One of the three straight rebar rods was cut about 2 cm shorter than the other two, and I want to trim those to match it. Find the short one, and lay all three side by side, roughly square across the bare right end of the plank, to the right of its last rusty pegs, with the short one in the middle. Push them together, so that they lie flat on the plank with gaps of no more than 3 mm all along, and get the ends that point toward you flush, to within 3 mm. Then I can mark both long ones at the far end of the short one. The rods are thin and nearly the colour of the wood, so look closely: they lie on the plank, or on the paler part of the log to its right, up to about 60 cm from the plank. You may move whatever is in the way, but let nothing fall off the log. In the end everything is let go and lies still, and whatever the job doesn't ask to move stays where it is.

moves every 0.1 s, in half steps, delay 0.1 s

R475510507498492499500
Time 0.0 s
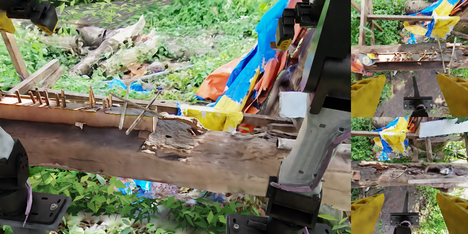C535 R572557394505590543599501486094 L410554416505588547599501487094

R450518513498486499500
R412536525496474499489
R391542529494470498489
R375546534495466496485
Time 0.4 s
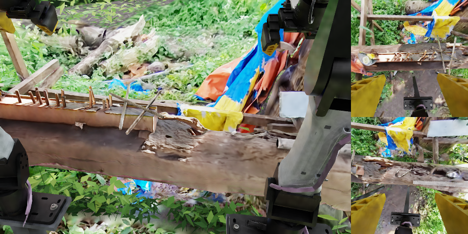C535 R561561397499591541600502498087 L410554416505588547599501487094

R371548539496466495491
R370556545495466494487
R369562550494466495491
R368562551494466495487
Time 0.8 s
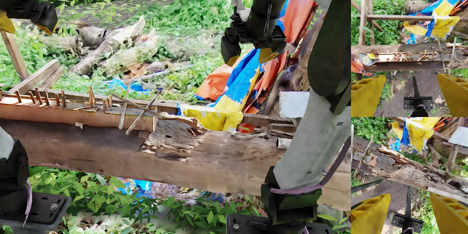C535 R534570403490593535597500526067 L410554416505588547599501487094

R366560550496464495491
R363556551496464495487
R361546554500462497491
R358540557501460498487
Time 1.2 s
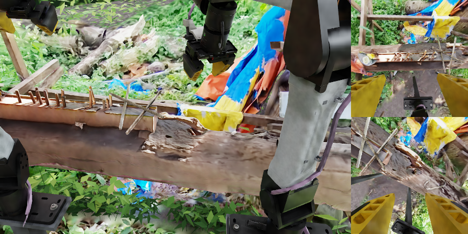C535 R513581408486595527590500545053 L410554416505588547599501487094

R356544553500458500492
R356548547497454498488
R356550543494454498491
R372546535494456498489
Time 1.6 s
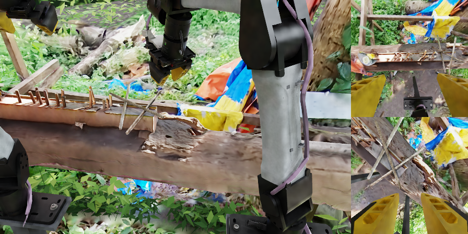C535 R489589417482596523578500563037 L410554416505588547599501487094

R392542522492460497494
R422534507491466496494
R440528503489472494500
R472522491489482494500
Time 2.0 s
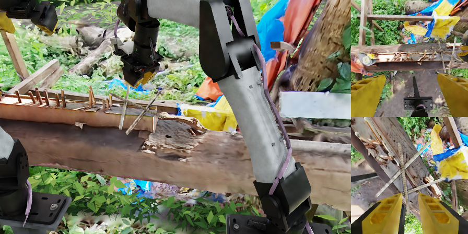C535 R470596424478596519565500576027 L410554416505588547599501487094

R492516484490488493500
R507514478490492493500
R506510482492494494500
R504510485494494495500
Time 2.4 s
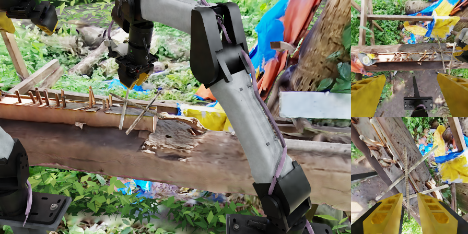C535 R468597425478596517562501579027 L410554416505588547599501487094

R502508487494494495500
R501508488495496496500
R499506492
R498506496
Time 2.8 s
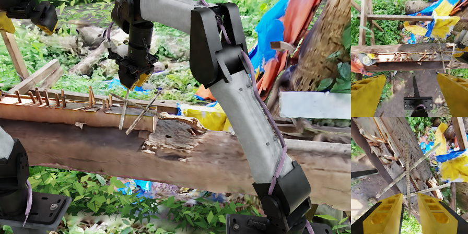C535 R468597423479597515560501580027 L410554416505588547599501487094

R500504500
hold
hold
R499496502
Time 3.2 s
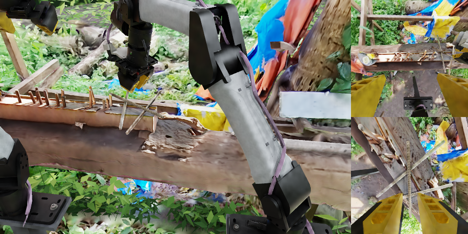C535 R468598422480597513560502580027 L410554416505588547599501487094

R499496502
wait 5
R499522502500500503500
R499546502
R498558499502500504500
R498540503507500508500
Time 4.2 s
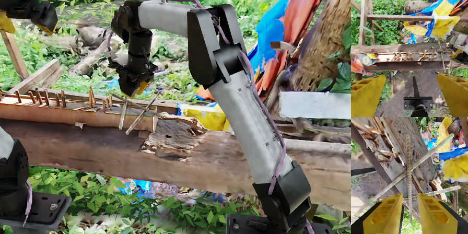C535 R469606421482598510560503580027 L410554416505588547599501487094

R489508512513500512500
R486486515515500514500
R486478515513498512500
R493480510510498510500
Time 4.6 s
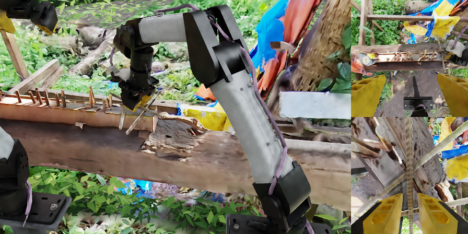C535 R469614421481598511560503580027 L410554416505588547599501487094

R496482505507498508500
R498482503506500505500
R499480504506500505500
R500480503506500505500
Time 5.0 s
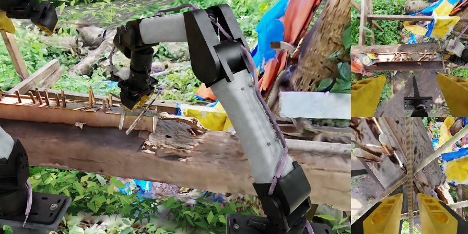C535 R468614422479597512560503580027 L410554416505588547599501487094

R500480503506500505500
R500482503505500504500
R500482503
R500484503
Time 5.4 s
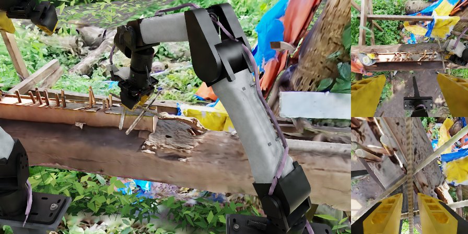C535 R467613422478597513560503580027 L410554416505588547599501487094

R502488501
R503494500
hold
hold
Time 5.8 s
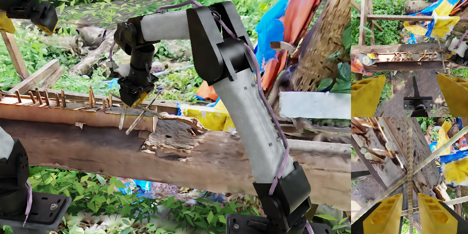C535 R467611422477596514559502580027 L410554416505588547599501487094

hold
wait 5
R501502498500500500473
R501502498500500500473
R500502500500500500491
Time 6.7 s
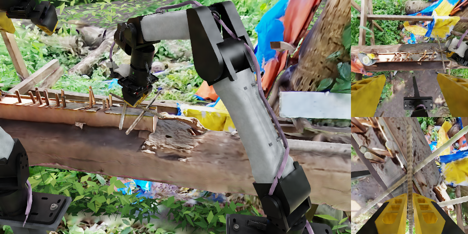C535 R468611422477596514559502581007 L410554416505588547599501487094

R500500500500500500493
R500500500500500500493
R498500499500500500493
R500490500
R500480500
R500470500500504500493
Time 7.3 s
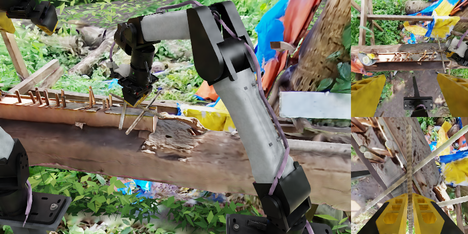C535 R468611422477596514559502581007 L410554416505588547599501487094

R499460502500508500493
R496464505502528501493
R498474506503548502493
R499486504503562500493
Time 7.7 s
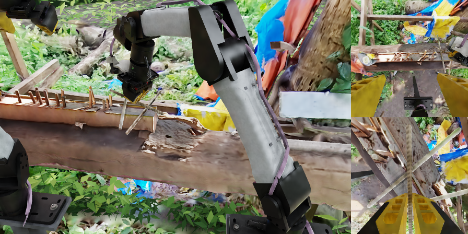C535 R468608422478597514563503577007 L410554416505588547599501487094

R500488503503570500493
R501488506504574501493
R502488507504578501493
R503490510506578502493
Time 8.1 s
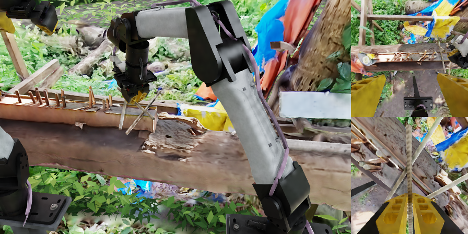C535 R468608421484597519583503555007 L410554416505588547599501487094

R503490512507580500493
R502494514507580500493
R502502514506580499493
R504522511502580497493
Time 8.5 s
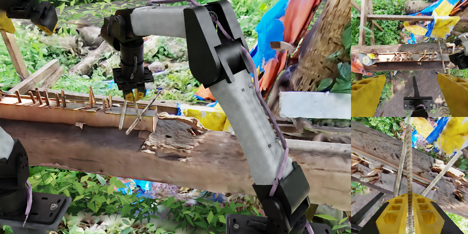C535 R468605421490596525597504523008 L410554416505588547599501487094

R508540509500580493493
R510538507499560492493
R510528507502538491493
R510518507503522492493
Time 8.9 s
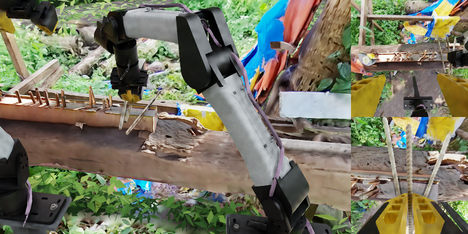C535 R468607421499597525599504490008 L410554416505588547599501487094

R507514508505514494493
R504514508505508494493
R504514508505506494493
R502514507502504494493
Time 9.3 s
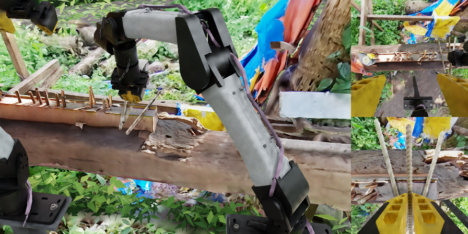C535 R468607422501596526599503485008 L410554416505588547599501487094

R501514506
R499510504
hold
R499496502
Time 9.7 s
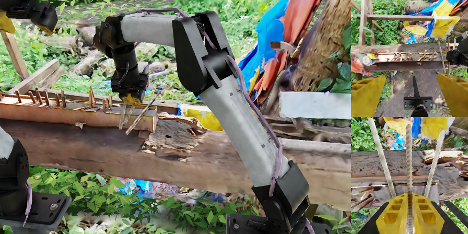C535 R469610422504596527599501484008 L410554416505588547599501487094

R499496502
R500498500
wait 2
R500504497
R500510497
R501516496
R501522496500498500493
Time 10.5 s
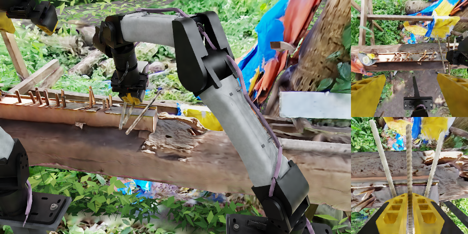C535 R469610423504596527599501484008 L410554416505588547599501487094

R500520497
R497512498
R496500502505500504493
R496496502505500504493
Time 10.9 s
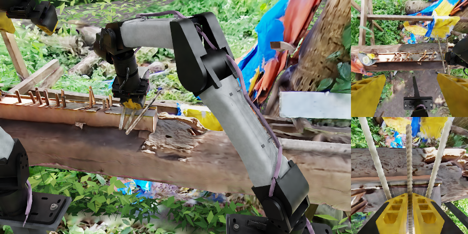C535 R469613422506596526599499484008 L410554416505588547599501487094

R494496501504500505514
R496496502504500505508
R496496502502500507506
R498492499
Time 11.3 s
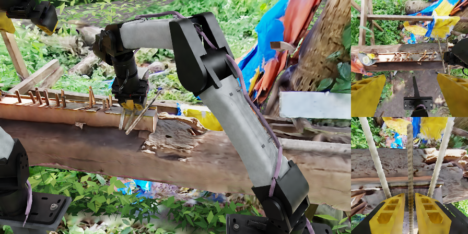C535 R469614422505596527599499484017 L410554416505588547599501487094

R500484497
R500478497
R500460497499500502510
R500440497499500502510
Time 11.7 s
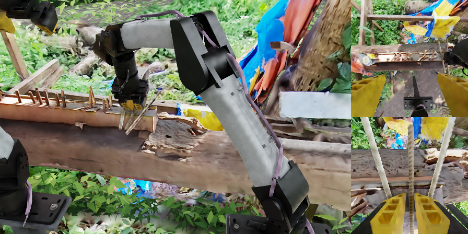C535 R468613422504596528599501484019 L410554416505588547599501487094

R498442496500500503540
R504464488497500498535
R508490479491500496540
R507492478488500496529
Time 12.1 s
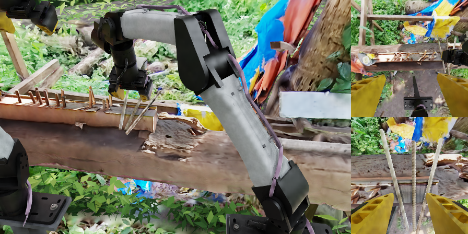C535 R468606423502595530599503484064 L410554416505588547599501487094

R501498481490500500518
R499504484493500500500
R501520486493500500500
R502532487494500498500
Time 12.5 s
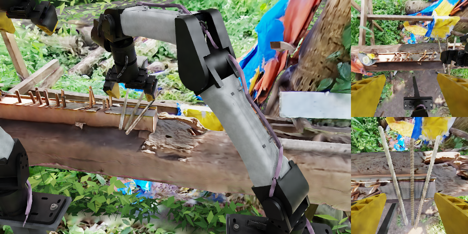C535 R468606421503596527599502484087 L410554416505588547599501487094

R501536488
R496528495
R493516500
R492508501
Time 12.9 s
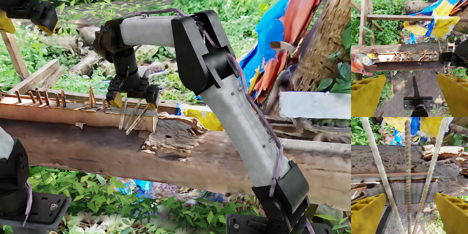C535 R469612420505597525599499484087 L410554416505588547599501487094

R492498501
R493492500
R495492496
R496492495
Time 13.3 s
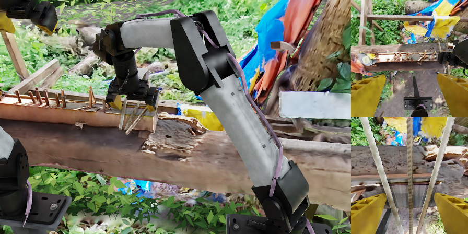C535 R469614420504597526599500484087 L410554416505588547599501487094

R498492493
R498492493
R499494494
R500496497
hold
